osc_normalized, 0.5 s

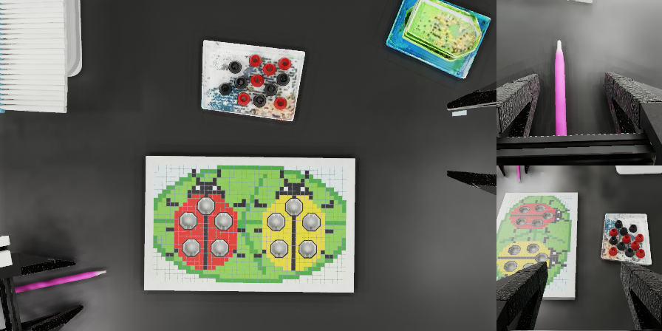R 24 -199 181, 1 94 -35, 100 -1 0, 58. L -140 207 13, 15 -83 -53, -99 -17 0, 47. Camera -4 -2 730, 1 -1 -100, -1 -100 1

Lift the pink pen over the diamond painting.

[0.000, 0.000, 0.000, 0.000, 0.000, 0.000, -0.99, 0.000, -0.001, 0.014, 0.007, 0.001, 0.007, 0.97]
